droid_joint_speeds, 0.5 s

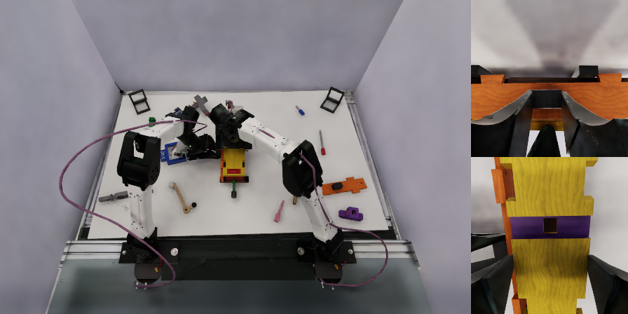R joints 44 129 116 -57 20 40, 384 9 90, 48 -2 -88, -2 -100 2, 84. L joints -17 121 87 -49 26 -107, 380 87 44, -2 -44 -90, 100 -1 -2, 34. Camera -184 -1 961, 51 1 -86, 0 -100 -1

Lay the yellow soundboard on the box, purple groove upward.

[-0.01, 0.00, 0.00, 0.00, 0.00, 0.00, 0.54, 0.00, -0.01, -0.01, 0.01, 0.00, 0.00, 1.00]
